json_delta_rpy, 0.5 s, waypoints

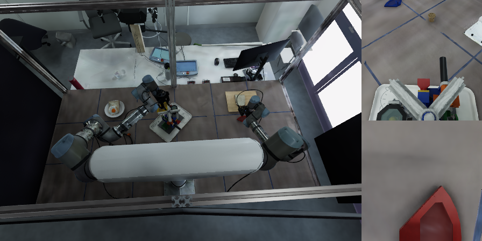R 538 -686 36, -9 -1 -100, 98 17 -9, 87. L 562 62 305, -32 -40 -86, -77 64 -1, 44. Camera -192 -6 1651, 42 -3 -91, -7 -100 0

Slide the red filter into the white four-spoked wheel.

{"right": {"position": {"x": -2.0, "y": 0.3, "z": -28.0}, "grip": 1.00}, "left": {"position": {"x": 0.0, "y": 0.1, "z": -0.1}, "grip": 0.50}}
